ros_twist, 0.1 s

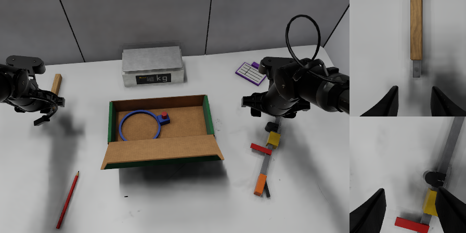R 377 -273 100, 32 -7 -94, -19 -98 1, 49. L 471 294 70, 37 12 -92, -8 -98 -16, 31. Camera 12 -8 677, 54 -6 -84, -10 -99 0

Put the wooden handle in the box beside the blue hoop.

right_twist: {linear: {x: 0.000, y: 0.000, z: 0.000}, angular: {x: 0.00, y: 0.00, z: 0.00}}
right_gripper: {position: 0.050}
left_twist: {linear: {x: 0.000, y: 0.000, z: 0.000}, angular: {x: 0.00, y: 0.00, z: 0.00}}
left_gripper: {position: 0.030}
